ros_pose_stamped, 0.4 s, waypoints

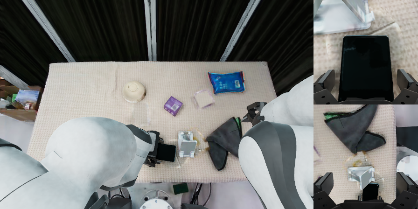R 340 -238 328, 3 1 -100, -100 -2 -3, 85. L 326 8 14, -4 -57 -82, -100 6 0, 85. Camera 196 6 860, 39 4 -92, 8 -100 -1
right_pose: {position: {x: 0.3404, y: -0.2383, z: 0.3281}, orientation: {x: -0.713, y: 0.701, z: -0.007, w: 0.016}}
right_gripper: {position: 0.0849}
left_pose: {position: {x: 0.3261, y: 0.0082, z: 0.0137}, orientation: {x: 0.654, y: -0.695, z: 0.204, w: 0.218}}
left_gripper: {position: 0.0849}

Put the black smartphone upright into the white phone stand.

left_pose: {position: {x: 0.3263, y: 0.0082, z: 0.0143}, orientation: {x: 0.654, y: -0.694, z: 0.205, w: 0.218}}
left_gripper: {position: 0.0450}
